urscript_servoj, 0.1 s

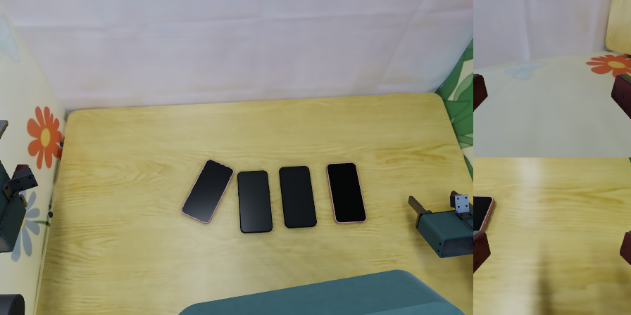R joints 92 -85 70 135 -19 -65 -157, 316 -417 93, 78 0 -62, -3 -100 -4, 86. L joints 31 99 -66 -132 18 104 84, 456 357 313, 93 -5 -38, -37 10 -92, 86. Camera 142 38 870, 40 -6 -91, -16 -99 0
servoj([1.6085, -1.4801, 1.2163, 2.3542, -0.3363, -1.1284, -2.7472]) # right
rq_move(0) # right
servoj([0.5451, 1.7245, -1.1510, -2.3102, 0.3078, 1.8133, 1.4621]) # left
rq_move(0) # left

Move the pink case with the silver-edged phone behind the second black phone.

servoj([0.6165, 1.6906, -1.0606, -2.2918, 0.2562, 1.7401, 1.5634]) # left
